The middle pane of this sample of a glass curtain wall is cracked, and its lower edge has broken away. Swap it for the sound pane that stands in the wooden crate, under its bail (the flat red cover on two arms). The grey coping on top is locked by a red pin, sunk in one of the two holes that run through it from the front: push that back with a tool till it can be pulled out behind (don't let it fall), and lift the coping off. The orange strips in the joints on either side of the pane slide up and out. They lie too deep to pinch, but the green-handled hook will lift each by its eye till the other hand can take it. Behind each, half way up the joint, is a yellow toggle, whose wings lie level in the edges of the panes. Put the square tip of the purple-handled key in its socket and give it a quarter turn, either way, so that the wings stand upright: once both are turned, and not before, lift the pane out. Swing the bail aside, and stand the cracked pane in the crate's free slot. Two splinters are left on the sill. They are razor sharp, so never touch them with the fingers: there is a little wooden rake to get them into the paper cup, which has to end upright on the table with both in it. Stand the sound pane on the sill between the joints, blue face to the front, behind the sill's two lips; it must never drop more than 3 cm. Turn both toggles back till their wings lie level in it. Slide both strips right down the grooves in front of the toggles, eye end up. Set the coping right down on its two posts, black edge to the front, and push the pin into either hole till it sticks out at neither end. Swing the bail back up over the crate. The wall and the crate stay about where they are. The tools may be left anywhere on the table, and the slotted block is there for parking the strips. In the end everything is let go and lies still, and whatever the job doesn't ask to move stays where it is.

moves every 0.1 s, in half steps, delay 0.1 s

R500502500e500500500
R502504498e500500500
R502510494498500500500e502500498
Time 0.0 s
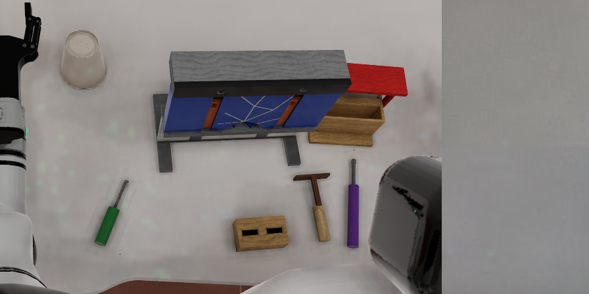C565 R640689383507507600600500493062e623636281 L456677373486494599599500514062e475632271

R503516490496502500500e502500498
R503522488494502500500e504500498
R503522488494502502500e504500496
R503522488494502502500e506500496
R499524486494500502500e506500494
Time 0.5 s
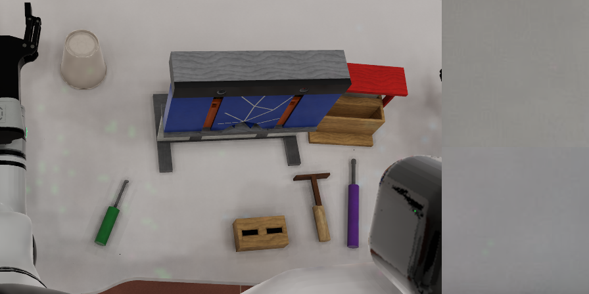C565 R641693381508511599600501492062e623637280 L456677373486494599599500514062e475632271

R495524486494500502500e508500494
R493520488494500502500e510500494
R492516492496500504500e514498495
R490512495e516498493
R488506499e518498491
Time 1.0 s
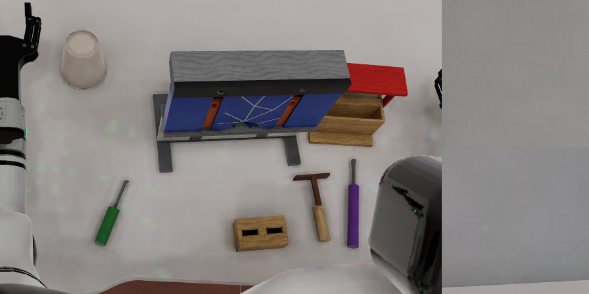C565 R640697378508515599600503491062e624637280 L456677373486494599599500514062e475632271

R488500501500498502500e522496491
R490492504e525496489
R490486508502496500500e527496487
R495480510504496500500e523498483
R498478510506496498500e509502482
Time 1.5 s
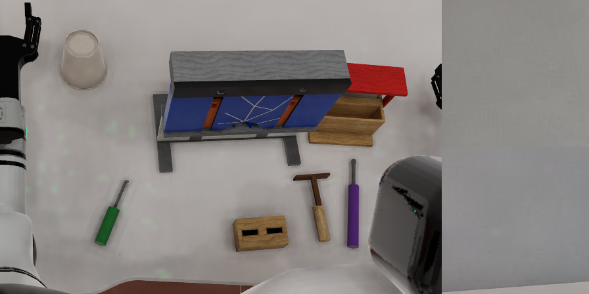C565 R639694380508512599600505492062e626636279 L456677373486494599599500514062e475632271

R498482508504498496500e499504486
R496484508504498496500e503502488
R500480508504498496500e500502494
R508484506504500496500e500502496
R504486506504498498500e496500502
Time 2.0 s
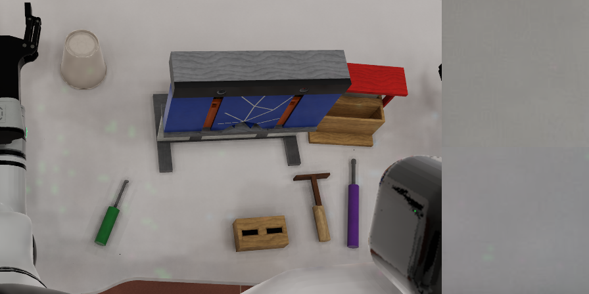C565 R639689382507508599600502493062e628636276 L456677373486494599599500514062e475632271

R504490506502500496500e496500502
R496492504e500500498
Re498500502
R504500498e494500506
Re492500508
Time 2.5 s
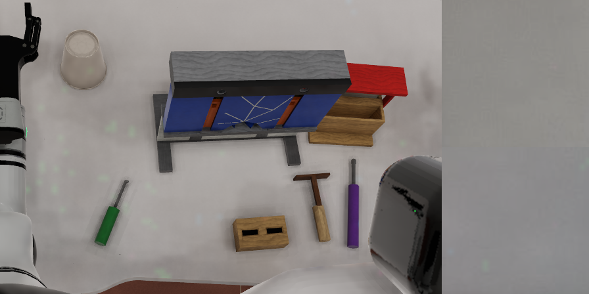C565 R640688383507507599600500493062e629637275 L456677373486494599599500514062e475632271

Re493500510
Re491500510
Re491500510
Re491500510
Re491500510
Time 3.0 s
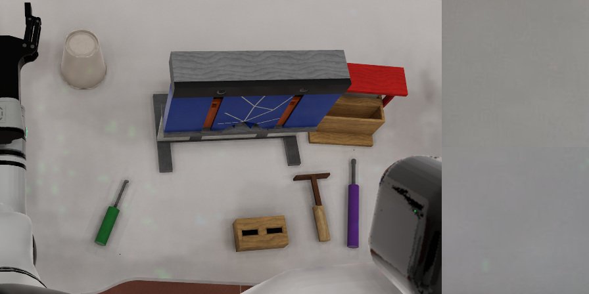C565 R640688383507507599600500493062e630636274 L456677373486494599599500514062e473632271

Re491500510
R498500496494496500460e532494466 L500500494492504498467
R494498490486492501460e557488437 L501500486486508495467
R499492480476488499460 L483494473476512491478e361436447
R501490472470486495470 L474496467470516493495
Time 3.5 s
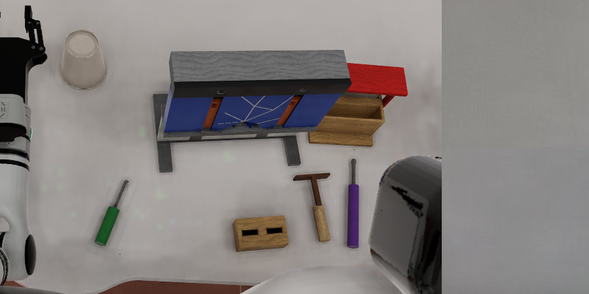C565 R637687382501516599600500499018e638633266 L459677371492504600600496508031e458625266

R503488470468484496483 L482494465468518494500
R501490470466484498500 L480496467468516496500
R501488472466484496500 L484496469468518494500
R497488474468484496500 L484498469468518494500
R495486474468482496500 L489494471468518494500e456410494
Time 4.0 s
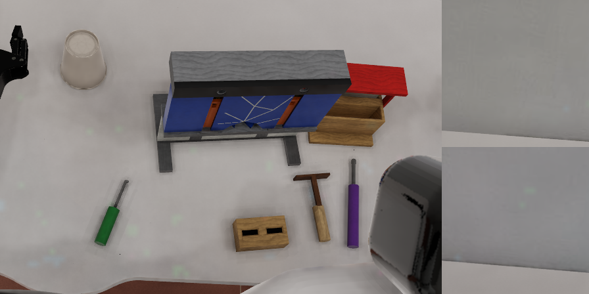C565 R635685375488545589599500514000e655620257 L458677362510533594599488494030e436603261

R495486474468482496500 L493490472468520496500e466412500
R495484476468482494500 L494496466468520498500
R493482478468484494500 L496498466468520498500
R487480479468488494500 L508498466470518499500
R481478477466490494500 L516498463470518505500e499430524
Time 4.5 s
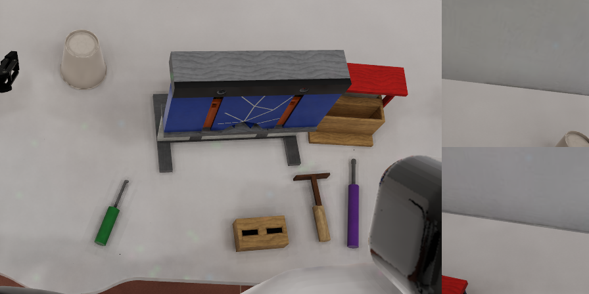C565 R632683367479570568596504526000e667600266 L458678353527558577596477484030e430582265

R471484473466494494500 L528508453468518508500e501442516
R469484476468500494500 L527516447471516511500
R475488483482498495500 L520510465480510507500
R473490487484502495500 L524510469484508509500
R469494478478508493500 L534518458481510513500e500490498
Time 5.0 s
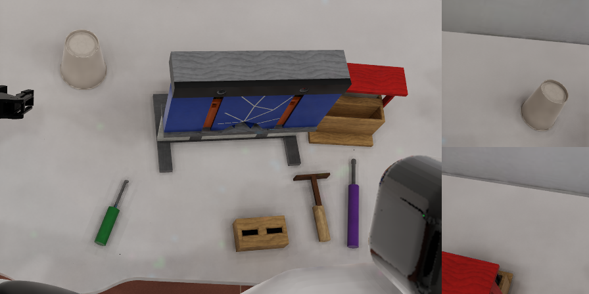C565 R625681360482586548597508523000e668590278 L465681341530576558595478478030e431572269

R461490482482504493500 L540522450478508509500
R463492482484504493500 L532526450481508513500
R461496480482508493500 L538526450481506515500
R457494482482508493500 L545530444481506515500
R470494491490504497500 L524526453486504509500
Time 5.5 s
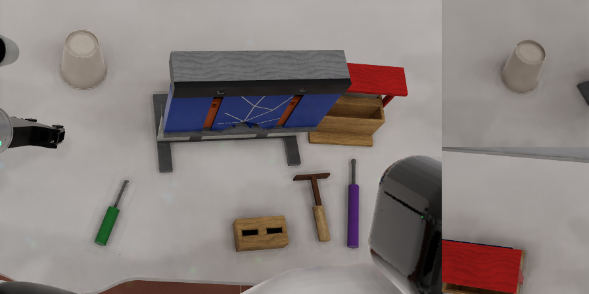C565 R617679355491594533599505514000e663589290 L476687329524588542596485475030e430574268

R467496490490506497500 L528524457486504509500
R467500480484512495500 L534526452483504515500
R455496480482510495500 L551528447483508513500
R469496488488506497500 L534518468490506508500
R476496491494502496500 L535518470490506508500
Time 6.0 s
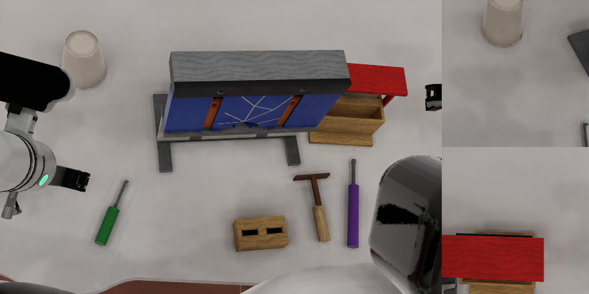C565 R609679351496597523600502506000e656589300 L484693318517594529596491473030e432584271

R484500491494504496500 L536520462487506513500
R482500493494504498500 L544518462487506511500
R486500493494504498500 L535514472490506508500
R488500493494502498500 L525512479492504504500
R492500496 L521510483494504504500
